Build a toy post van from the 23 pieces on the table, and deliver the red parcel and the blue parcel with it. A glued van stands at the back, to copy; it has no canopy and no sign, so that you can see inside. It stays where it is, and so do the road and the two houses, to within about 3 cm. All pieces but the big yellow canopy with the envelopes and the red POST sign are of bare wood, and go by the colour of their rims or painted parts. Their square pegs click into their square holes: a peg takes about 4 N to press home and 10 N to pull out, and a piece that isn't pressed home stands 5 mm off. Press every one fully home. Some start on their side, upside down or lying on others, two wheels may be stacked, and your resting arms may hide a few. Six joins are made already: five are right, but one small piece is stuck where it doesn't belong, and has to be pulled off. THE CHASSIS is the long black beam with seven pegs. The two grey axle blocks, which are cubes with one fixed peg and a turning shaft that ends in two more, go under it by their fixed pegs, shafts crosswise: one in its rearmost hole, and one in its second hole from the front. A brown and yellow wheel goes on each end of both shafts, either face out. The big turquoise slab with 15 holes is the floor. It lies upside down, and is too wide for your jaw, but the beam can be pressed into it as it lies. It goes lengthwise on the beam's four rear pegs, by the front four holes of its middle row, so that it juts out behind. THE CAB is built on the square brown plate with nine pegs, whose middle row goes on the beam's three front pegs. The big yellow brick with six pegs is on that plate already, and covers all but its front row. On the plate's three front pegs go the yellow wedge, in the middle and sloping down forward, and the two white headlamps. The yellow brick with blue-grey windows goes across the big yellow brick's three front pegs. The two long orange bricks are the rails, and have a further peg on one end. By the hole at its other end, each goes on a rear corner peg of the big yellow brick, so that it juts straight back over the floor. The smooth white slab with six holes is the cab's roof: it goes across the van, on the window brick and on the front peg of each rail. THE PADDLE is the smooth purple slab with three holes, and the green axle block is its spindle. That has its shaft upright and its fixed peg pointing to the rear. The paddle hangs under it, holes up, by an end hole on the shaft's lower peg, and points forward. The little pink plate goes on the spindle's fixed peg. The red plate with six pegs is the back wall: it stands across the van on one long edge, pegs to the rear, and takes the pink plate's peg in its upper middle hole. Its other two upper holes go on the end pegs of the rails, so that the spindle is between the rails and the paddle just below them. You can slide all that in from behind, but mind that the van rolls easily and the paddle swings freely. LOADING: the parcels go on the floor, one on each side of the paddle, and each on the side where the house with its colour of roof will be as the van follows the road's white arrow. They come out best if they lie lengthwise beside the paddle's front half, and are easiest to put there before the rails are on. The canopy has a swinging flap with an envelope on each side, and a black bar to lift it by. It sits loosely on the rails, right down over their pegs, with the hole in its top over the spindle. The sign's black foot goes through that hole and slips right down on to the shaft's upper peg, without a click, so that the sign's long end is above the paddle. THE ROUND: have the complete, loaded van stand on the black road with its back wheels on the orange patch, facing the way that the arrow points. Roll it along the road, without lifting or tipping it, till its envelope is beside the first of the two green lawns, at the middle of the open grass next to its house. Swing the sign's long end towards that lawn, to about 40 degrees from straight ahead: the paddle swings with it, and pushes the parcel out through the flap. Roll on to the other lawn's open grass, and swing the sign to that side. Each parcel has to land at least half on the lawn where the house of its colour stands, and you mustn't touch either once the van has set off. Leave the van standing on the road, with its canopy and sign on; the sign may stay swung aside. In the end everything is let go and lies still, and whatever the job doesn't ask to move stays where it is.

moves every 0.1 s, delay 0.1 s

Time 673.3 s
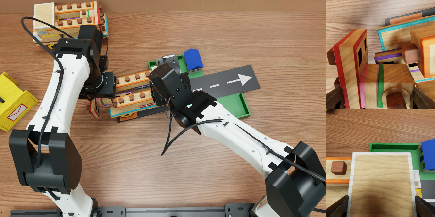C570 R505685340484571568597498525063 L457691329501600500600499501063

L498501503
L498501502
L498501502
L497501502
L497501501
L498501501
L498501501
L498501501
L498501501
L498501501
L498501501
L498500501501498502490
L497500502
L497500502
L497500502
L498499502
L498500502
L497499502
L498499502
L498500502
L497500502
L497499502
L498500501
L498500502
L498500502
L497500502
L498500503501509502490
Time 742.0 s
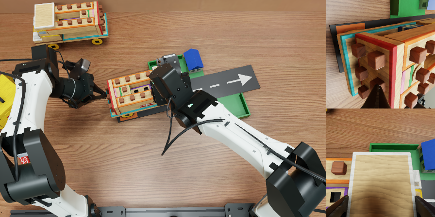C570 R505685340484571568597499525063 L460690330565574517572432516000

R503499501500501500532 L495504498
R505500501501501498525 L497504498
R516515497498502493500 L501497499
R517517497498502492500 L503494499502500497500
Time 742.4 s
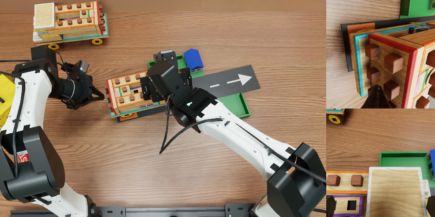C570 R501680341478568569596505526093 L458693330562577516575436518000

R516517496498502492500 L503494499502500497500
R514507495498501493500 L498489498
R511494494499501495500 L493484497
R507481496 L476480497503497505500
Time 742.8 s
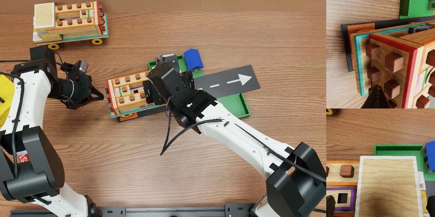C570 R505684339483572567597500525093 L457693328563576515573435520000

R503471498 L460475501507494512500
R499461501503500501500 L439479502511488523533
R497454503504500502500 L425483500513484532533
R497463504505500503500 L417489498512479537520
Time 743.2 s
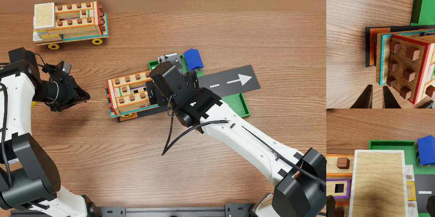C570 R507677337485574566597498524093 L440688330547583529581446522031

R497475504504500503500 L416498491507474538500
R498487503 L415504488504469536500
R498490504 L414504486504466535500
R497490504 L413502485505463533500
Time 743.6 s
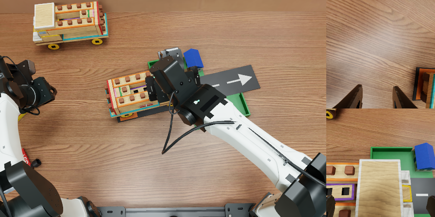C570 R507673337484572567597499524093 L413687331503587549589475539032

R497490503 L413500483506460531500
R497493502 L421502484506462527500
R499497502 L428505484505464523500
L449509488502474515500
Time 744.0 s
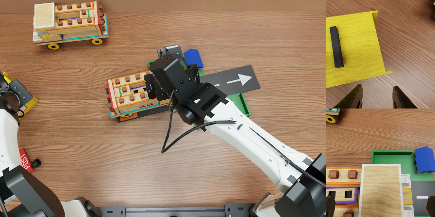C570 R506671338483571568597500524093 L387686331458573554575494566032

L467516491499482507500
L484516492497489502500
L492509494498493501500
L495504495499495501500
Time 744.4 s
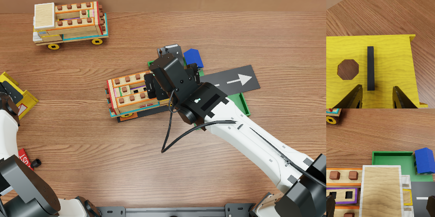C570 R506671338483571568597500524093 L380690329448571547567499575032

L496504496500496500500
L497504496500496500500
L497504496500496500500
L498504497499497500500
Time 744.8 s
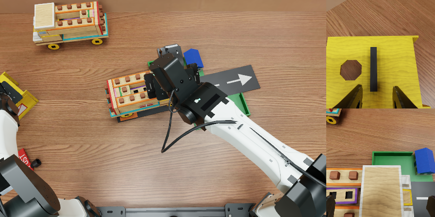C570 R506671338483571568597500524093 L379690329447571547565499576032

L499503498
L499502499
hold
hold
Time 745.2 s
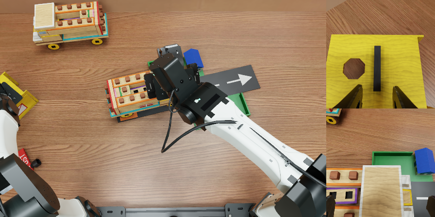C570 R506671338483571568597500524093 L378690328446571545564500577032

hold
L496506504499500501500
L492510507498499501500
L493510506
L492505507
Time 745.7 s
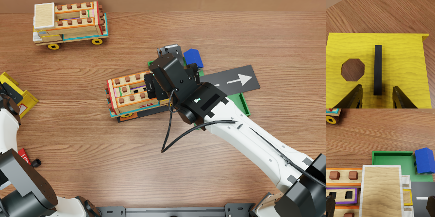C570 R506671338483571568597500524093 L378696329446573542563502578032

L490497510502500503500
L489496510502501503500
L490496509
L491493509502501502500
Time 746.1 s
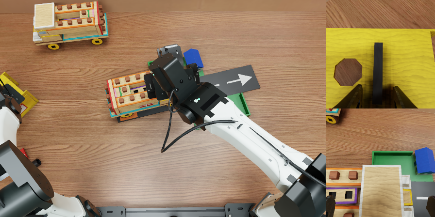C570 R506671338483571568597500524093 L376698330445572542562502578032

L491495509
L490497509
L490499510
L492499508
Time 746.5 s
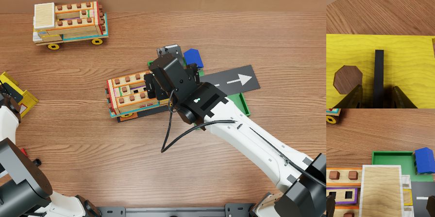C570 R506671338483571568597500524093 L374698331444571543562501579032

L495499506
L497499505
L497499505
L497499505
L497499505
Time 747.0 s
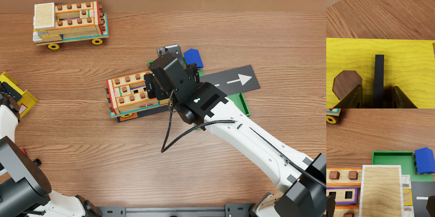C570 R506671338483571568597500524093 L373698332444571543562501579032

L498499504
L499499503
L500499502
hold
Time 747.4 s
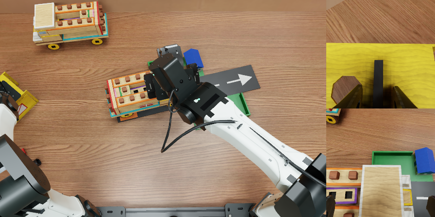C570 R506671338483571568597500524093 L373698333444571543563502578032

L501499501500500500467
L500499500500500500467
L500499499500500500489
L500499499500500500492
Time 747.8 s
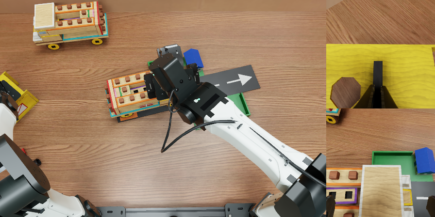C570 R506671338483571568597500524093 L373698333445571544563501577009

L500499499500500500492
L500499499500500500492
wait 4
R501502495502495502500 L501491499
R502504490504491504500 L502483499
R506509479508483506500 L512466500500502501492
R510508471511476508500 L522451501502503502492
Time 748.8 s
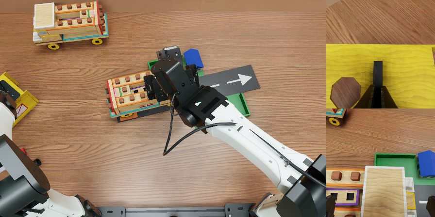C570 R505673337476566571595502530093 L374697331447574541563502577009

R512508466514472508500 L540438504504506503492
R510511463516469506500 L554427513508509505492
R506514466514472503500 L563422515510511505492
R503515469512475500500 L565426513511510504492
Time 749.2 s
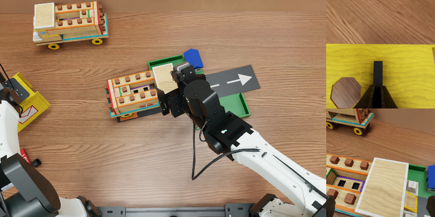C570 R510674329453548574585503552093 L392685330455578543572504569009

R500510478507482500500 L566434510511509503492
R499506484503488499500 L568440509510508503492
R499502490502493500500 L570443508510508502492
R501500492501495501500 L570445507510507502492
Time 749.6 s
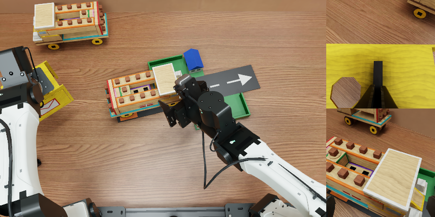C570 R509676325444545570578499563093 L417671332463578550583504556009

R502501493501497501500 L570447506511507501492
R502501493500497501500 L571450505511507501492
R502500495 L572454505511507500492
R501500497 L573457504511507500492
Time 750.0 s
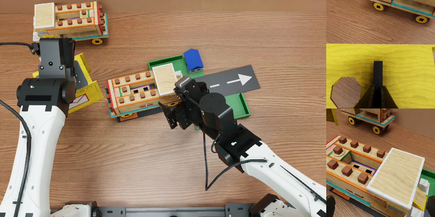C570 R509676324442544569576499565093 L443660333471578556591504542009

R501501498 L573463505511506499492
L574472507509506499492
L569485507508505499492
L564493506508505498492
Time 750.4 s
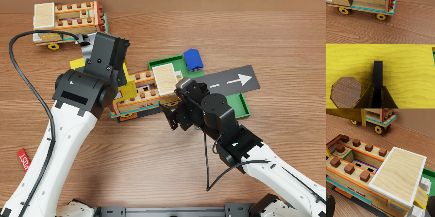C570 R510676323441544568576499566093 L470654334480575563596502528009

L541499505507502498492
L523501505508499498492
L508496506508497498492
L502498502506496500492
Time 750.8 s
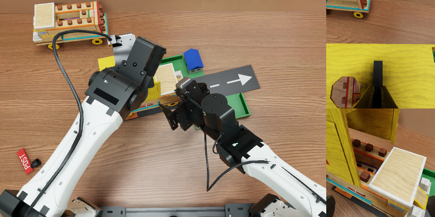C570 R510676323441544568576499566093 L481656335484574566597500523009

L500498500504497500492
L501498500504497500492
L501498501504498500492
L501498501504498500492
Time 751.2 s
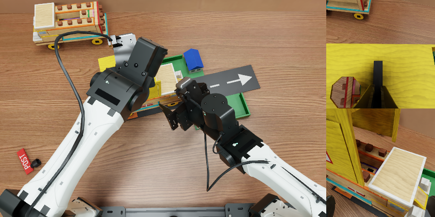C570 R510676323441544568576499566093 L481656335483573566597500525009

L501498500503498500492
L500497499
L499496500
L499497500
